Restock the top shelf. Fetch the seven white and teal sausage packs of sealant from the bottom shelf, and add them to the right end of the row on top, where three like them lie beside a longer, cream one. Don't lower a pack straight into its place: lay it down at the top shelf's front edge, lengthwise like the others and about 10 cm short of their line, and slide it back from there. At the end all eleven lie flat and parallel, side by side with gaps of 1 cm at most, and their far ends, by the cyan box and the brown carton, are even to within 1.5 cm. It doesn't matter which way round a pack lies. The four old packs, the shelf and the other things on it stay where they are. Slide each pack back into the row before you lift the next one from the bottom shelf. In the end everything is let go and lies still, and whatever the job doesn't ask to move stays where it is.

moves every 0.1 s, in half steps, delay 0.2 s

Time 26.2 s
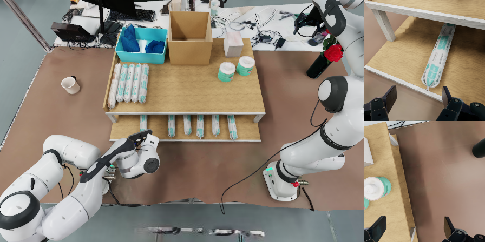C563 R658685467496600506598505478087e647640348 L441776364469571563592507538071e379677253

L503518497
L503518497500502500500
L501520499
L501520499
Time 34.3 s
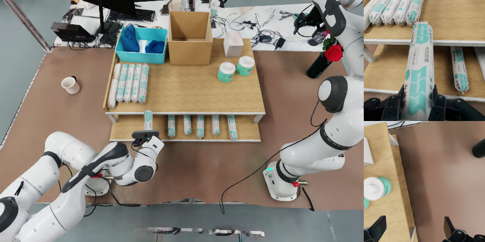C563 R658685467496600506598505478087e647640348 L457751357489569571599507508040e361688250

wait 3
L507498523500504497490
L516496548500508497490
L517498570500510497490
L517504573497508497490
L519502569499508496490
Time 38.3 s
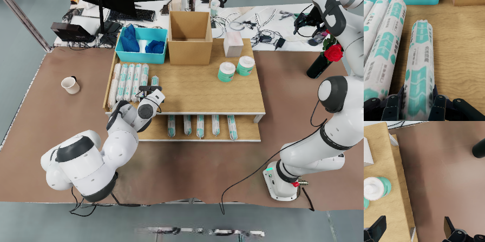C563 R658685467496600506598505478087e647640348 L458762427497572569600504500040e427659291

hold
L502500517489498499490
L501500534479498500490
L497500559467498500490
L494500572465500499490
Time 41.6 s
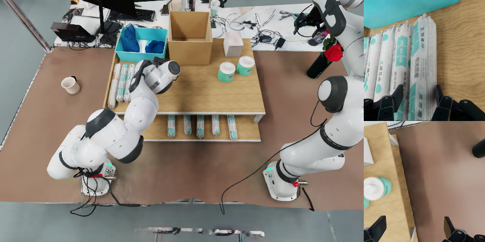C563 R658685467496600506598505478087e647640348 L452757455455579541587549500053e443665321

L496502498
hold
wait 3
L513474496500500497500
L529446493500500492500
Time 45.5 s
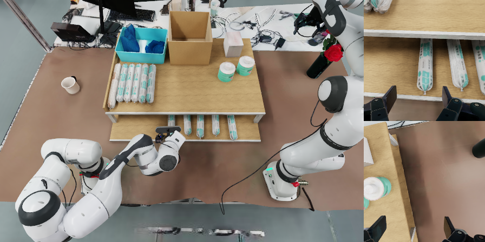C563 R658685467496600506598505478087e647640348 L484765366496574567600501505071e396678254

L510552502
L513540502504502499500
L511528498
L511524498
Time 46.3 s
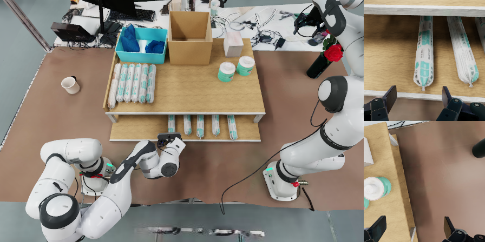C563 R658685467496600506598505478087e647640348 L484781367496571571600501505071e404685253

L509516498
L509518498
L511512498
L511506498
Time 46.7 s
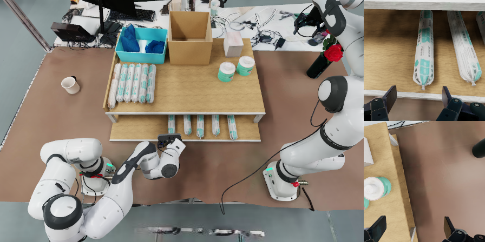C563 R658685467496600506598505478087e647640348 L484784368496570571600501504071e406687253

L510502496
L509502495
L509502495
L509502495
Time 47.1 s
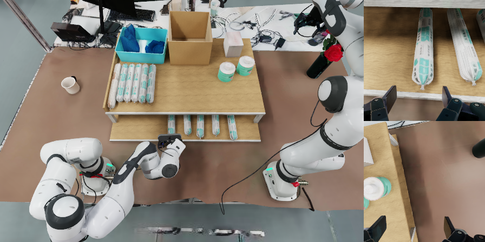C563 R658685467496600506598505478087e647640348 L484785368496570571600501505071e407687253

L504502496
hold
hold
hold
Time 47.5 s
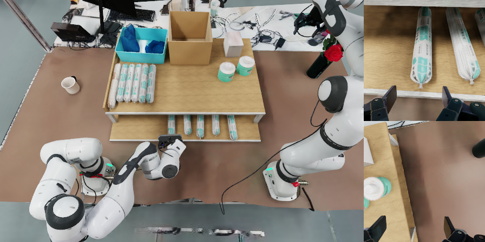C563 R658685467496600506598505478087e647640348 L485785367497570571600500504071e407688253

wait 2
L499508525
L499516549
L497522572
L502524571
L501524564500502500500
L499524562
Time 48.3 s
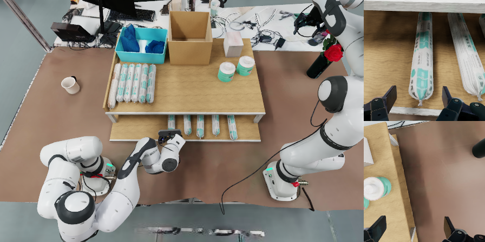C563 R658685467496600506598505478087e647640348 L485788378497569572600500504071e415689257

L499524565
L500524567
L502522560
L503520551
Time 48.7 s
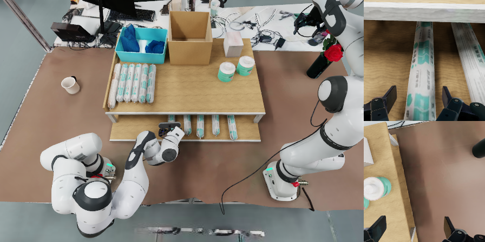C563 R658685467496600506598505478087e647640348 L484793391497569573600500504071e428689264

L503514543
L501512537
L501510531
L504506513
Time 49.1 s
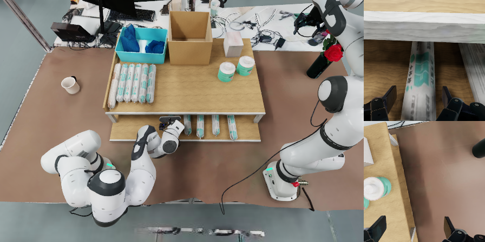C563 R658685467496600506598505478087e647640348 L484796402497569572600500504071e437690273

L504504510
L501504510
L499504517
L502504517
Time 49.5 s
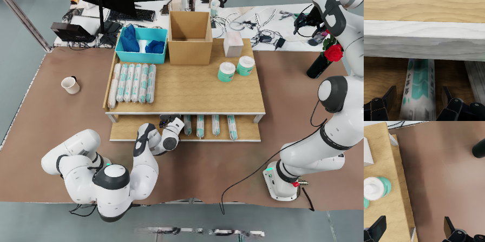C563 R658685467496600506598505478087e647640348 L484797406497569572600500504071e441690277

L504504513
L502504506
L502502506
L502500506
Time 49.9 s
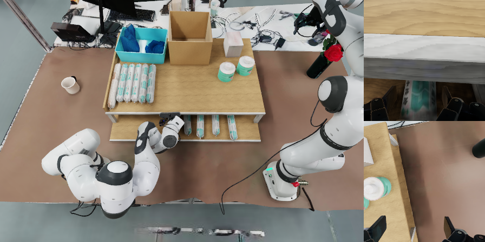C563 R658685467496600506598505478087e647640348 L483798409497569572600500504071e443691280

L501500504
L500502503
L501500501500502500460
L503496500500502500460
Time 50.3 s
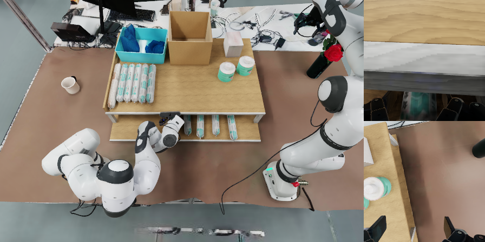C563 R658685467496600506598505478087e647640348 L483798410497569572600500504071e444691281

L500496500499500501460
L500498500499500501460
L500498500499500501460
L500498500500500500460
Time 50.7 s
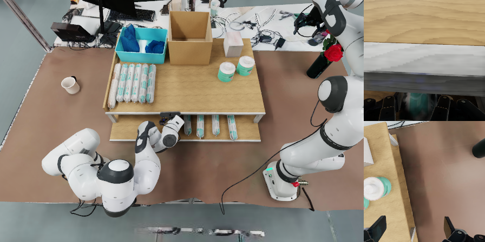C563 R658685467496600506598505478087e647640348 L484798410498569572600500503045e444691281

L499500501500500500460
L499500501500500500460
L500492476500500500460
L500486452
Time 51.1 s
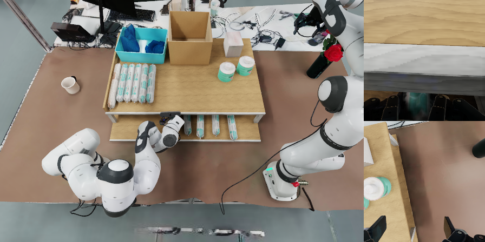C563 R658685467496600506598505478087e647640348 L484798410498569572600500503040e443690280

L501478426
L503472422
L501470435
L504476438
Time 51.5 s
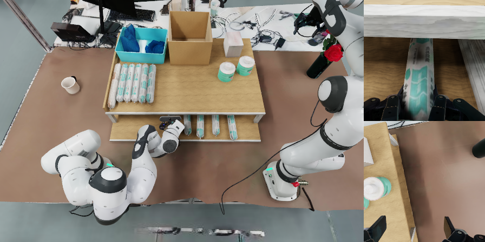C563 R658685467496600506598505478087e647640348 L484797399497570572600501503040e437690273

L504478435
L504480432
L503478431
L502478434
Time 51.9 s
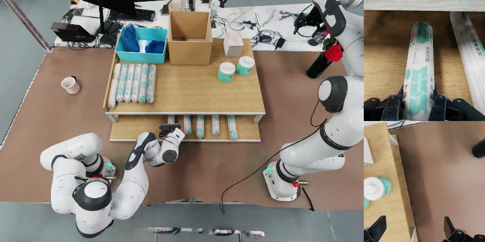C563 R658685467496600506598505478087e647640348 L484794385497570572600501503040e424689262

L504480435
L504478435
L505474434
L505472434
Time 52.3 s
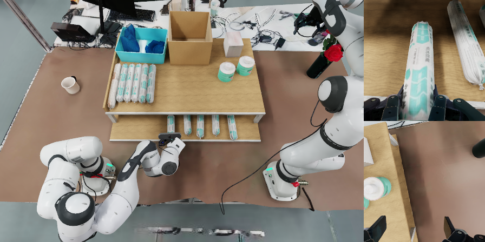C563 R658685467496600506598505478087e647640348 L484791371497570572600501503040e411689254

L501454438
L496436445
L488404465501502499490
L481392479
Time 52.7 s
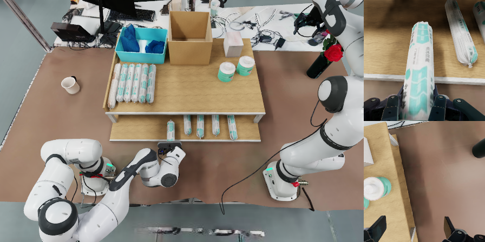C563 R658685467496600506598505478087e647640348 L485785357497569572600500503040e398688250

L477386499500504500490
L480388502
L485398513
L486408523
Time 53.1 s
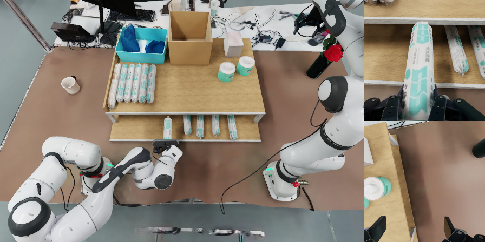C563 R658685467496600506598505478087e647640348 L481765354499569572600500502040e384683250

L496446520
L501480507
L506498495
L506496498
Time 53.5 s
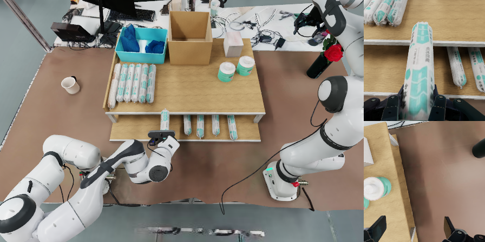C563 R658685467496600506598505478087e647640348 L478751358498570572600501502040e378680251

L507492499
L506492498
L504494499
hold
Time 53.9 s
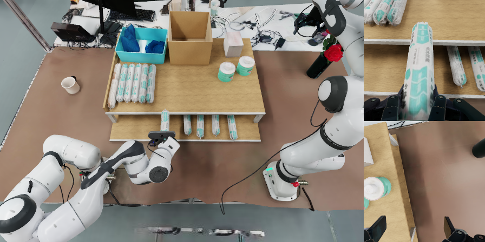C563 R658685467496600506598505478087e647640348 L479751357499569572600500501040e378681251

hold
hold
L497500524
L494500551
L493502573
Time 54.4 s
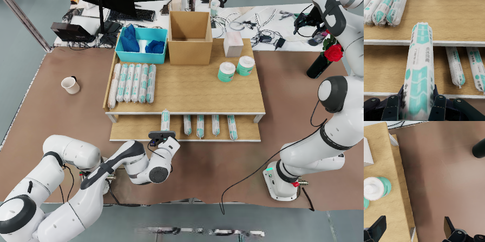C563 R658685467496600506598505478087e647640348 L479750358499569572600500501040e379681251

L497504575
L499504568
L496502568
L496504571
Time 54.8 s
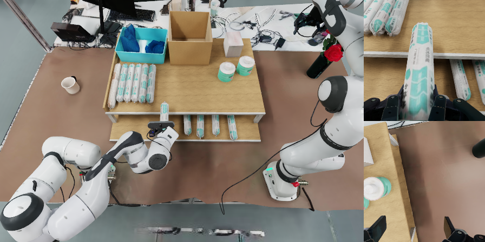C563 R658685467496600506598505478087e647640348 L477750371499569572600500502040e386678253

L496504571
L497504569499502499490
L496504571
L497504569
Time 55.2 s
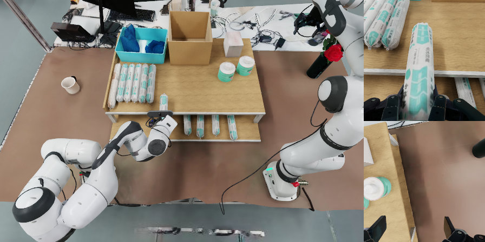C563 R658685467496600506598505478087e647640348 L475751386499569572600500502040e397674257

L497506572
L499506571
L499508568
L497514569
